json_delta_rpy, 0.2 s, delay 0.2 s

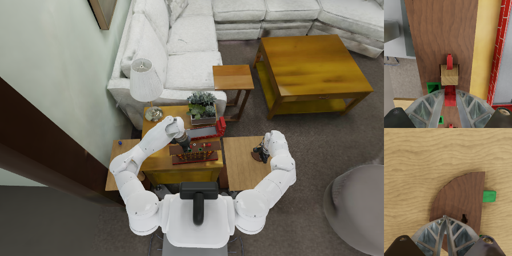R 430 -476 29, 1 -1 -100, 99 -11 1, 5. L 435 35 219, 2 -26 -97, 99 10 0, 12. Camera -98 8 1389, 50 1 -87, 0 -100 -1

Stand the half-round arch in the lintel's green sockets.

{"right": {"position": {"x": -1.1, "y": 0.4, "z": 16.0}, "rotation": {"roll": 0.0, "pitch": 0.1, "yaw": 0.1}, "grip": 0.00}, "left": {"grip": 0.00}}
